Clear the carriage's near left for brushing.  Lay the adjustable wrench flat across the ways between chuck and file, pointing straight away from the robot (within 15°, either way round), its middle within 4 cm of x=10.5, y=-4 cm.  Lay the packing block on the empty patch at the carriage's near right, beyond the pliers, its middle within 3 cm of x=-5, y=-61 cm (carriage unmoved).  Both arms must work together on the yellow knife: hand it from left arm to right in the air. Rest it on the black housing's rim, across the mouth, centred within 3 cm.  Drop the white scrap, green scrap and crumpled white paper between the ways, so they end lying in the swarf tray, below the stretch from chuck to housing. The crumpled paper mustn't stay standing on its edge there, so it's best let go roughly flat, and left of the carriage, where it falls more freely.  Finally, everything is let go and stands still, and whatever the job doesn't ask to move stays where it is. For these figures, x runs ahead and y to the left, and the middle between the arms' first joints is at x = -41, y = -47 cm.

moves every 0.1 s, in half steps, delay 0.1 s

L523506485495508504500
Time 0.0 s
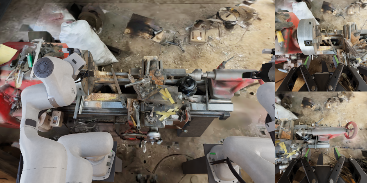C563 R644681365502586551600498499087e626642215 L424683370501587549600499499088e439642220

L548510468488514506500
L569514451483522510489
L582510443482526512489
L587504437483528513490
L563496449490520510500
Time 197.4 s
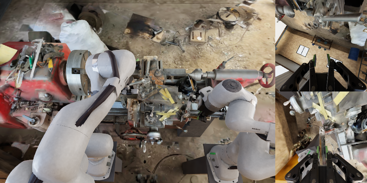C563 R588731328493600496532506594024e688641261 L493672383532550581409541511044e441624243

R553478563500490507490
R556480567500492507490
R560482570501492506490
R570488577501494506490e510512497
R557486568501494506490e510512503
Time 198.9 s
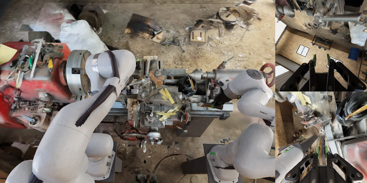C563 R615744350482598497531509595024e691646256 L493672383532550581409541511044e441624243

R503550593518486513490e502478583
R478550585518480516490e510484600
R457544580518476516490
R451534576518476516490
R446528572518474513490
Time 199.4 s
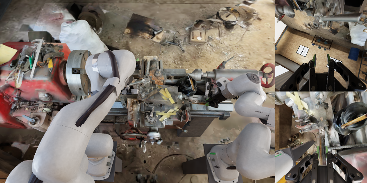C563 R609753358468595504521503598024e693647266 L493672383532550581409541511044e441624243

R444528571520472514490
R448526569519474511490
R450526567518476513490
R457524567517478510490e502522597
R465520566517480510490e503526586
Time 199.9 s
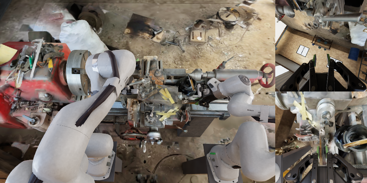C563 R594758362456590504505498600024e696650283 L493672383532550581409541511044e441624243

R472514563516482509490
R479506561513488509490
R483500559513490509490
R485498556512492511490
R488496555512492511490
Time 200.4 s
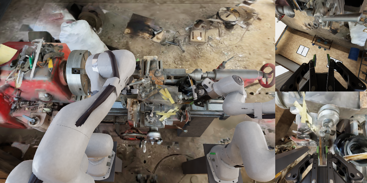C563 R587762365452588503495494600024e695653295 L493672383532550581409541511044e441624243

R489496553512494511490
R488496555512494511490
R486496554512494511490
R489496553510494510490
R494494553509496509490
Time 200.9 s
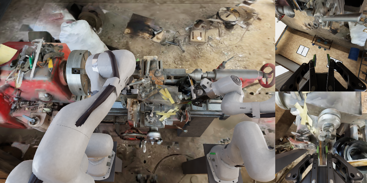C563 R583764365449586502491492599024e696656299 L493672383532550581409541511044e441624243

R500492552510498507490
R504492550508500506490
R507492549509500504490
R507492549509500504490
R506494543508502503490
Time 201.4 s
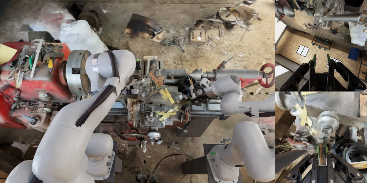C563 R583763368447585503490490599024e696658300 L493672383532550581409541511044e441624243

R502496528
R498498513e506514502
R496498502e506510499
R498498496
R501498496
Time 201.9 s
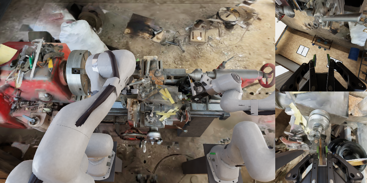C563 R583763372446584506490487599024e697659301 L493672383532550581409541511044e441624243

R503500495
R505502496
R505502496
R505500496
R504500498
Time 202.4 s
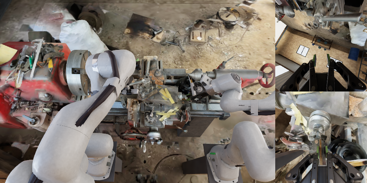C563 R583763372446584505490487599024e697660301 L493672383532550581409541511044e441624243

R504498498
hold
hold
hold
hold
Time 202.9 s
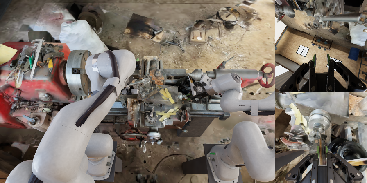C563 R583763372446584506491488599024e697660301 L493672383532550581409541511044e441624243

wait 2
R498500496
R498500496
R486502495
R476504495
R471506499
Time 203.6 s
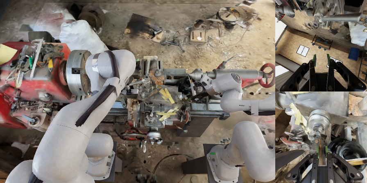C563 R583763372447584506491488599024e697660301 L493672383532550581409541511044e441624243

R467508501
R469512505
R471516509
R481516513
R488518516
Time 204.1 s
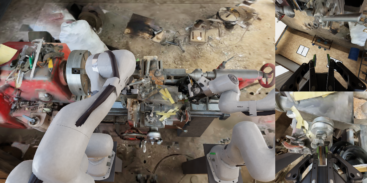C563 R579763370446584505491489599024e696660304 L493672383532550581409541511044e441624243

R493520520
R495518521
R497516522
R498512520
R499512519
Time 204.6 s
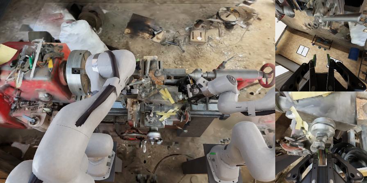C563 R577765370446584505491489599024e696661307 L493672383532550581409541511044e441624243

R500512517
R500512517
R501512516
R503512512
R504506508
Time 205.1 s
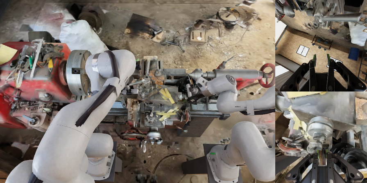C563 R577766371445584505491488599024e695661308 L493672383532550581409541511044e441624243

R505500503
R506496499
R507496497
R506498495
R503498492
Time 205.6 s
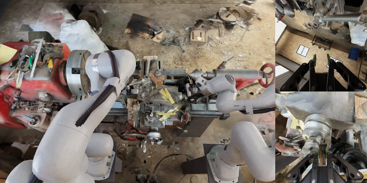C563 R577767373446584506491487599024e694660310 L493672383532550581409541511044e441624243

R501498491
R500498490
R499498492
R500498493
R501498496
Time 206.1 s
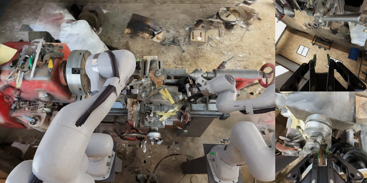C563 R577767372447584506491487599024e693659310 L493672383532550581409541511044e441624243

hold
R503498500
hold
hold
hold
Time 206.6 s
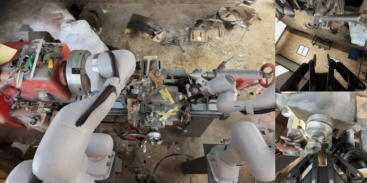C563 R577766372447584506491488599024e693659309 L493672383532550581409541511044e441624243

hold
hold
hold
R499500502499498502514
R499500502499498502507
R499500502499498502507
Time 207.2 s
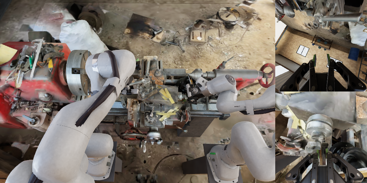C563 R577766372447584506491487599027e694659309 L493672383532550581409541511044e441624243

hold
R501506498
R502508497
R502508497
R501508498
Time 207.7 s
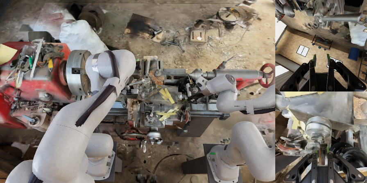C563 R577765372446584506491487599031e694659309 L493672383532550581409541511044e441624243

R501506498
hold
R503482500
R508460499
R530432489
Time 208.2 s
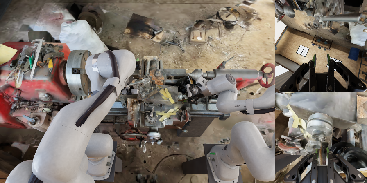C563 R578766372446584505490488599031e694659307 L493672383532550581409541511044e441624243

R549412476
R558414467
R556424463
R532452469
R507474476
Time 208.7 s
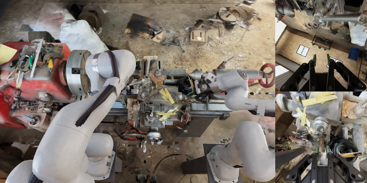C563 R588752370447585505490488599031e700658290 L493672383532550581409541511044e441624243

R490490483
R482498487
R486500492
R492502497
hold
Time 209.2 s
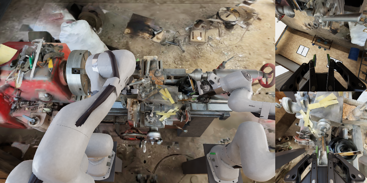C563 R588750367445583505489487599031e702660285 L493672383532550581409541511044e441624243

hold
R505502503
R505502503
R505502503
R505502503
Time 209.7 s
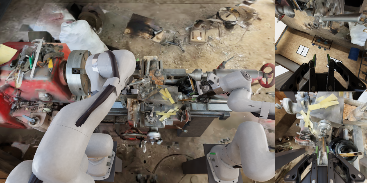C563 R587750367445583505490488599031e701660285 L493672383532550581409541511044e441624243

R505502503
R505502503
R505502503
R505502503
R505502503
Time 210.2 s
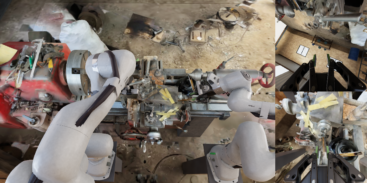C563 R587750367445583505490488599031e701660285 L493672383532550581409541511044e441624243

R505502503
R503502502
R503502502
hold
hold
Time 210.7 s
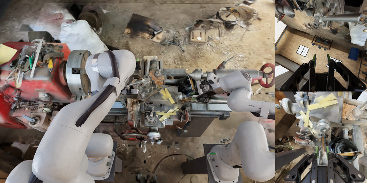C563 R587750368445584505491488599031e701660285 L493672383532550581409541511044e441624243

hold
hold
hold
hold
hold
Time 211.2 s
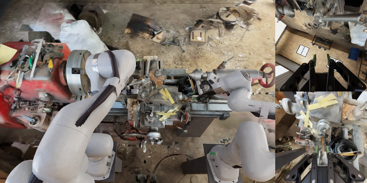C563 R587750368445584505491488599031e701660285 L493672383532550581409541511044e441624243

done
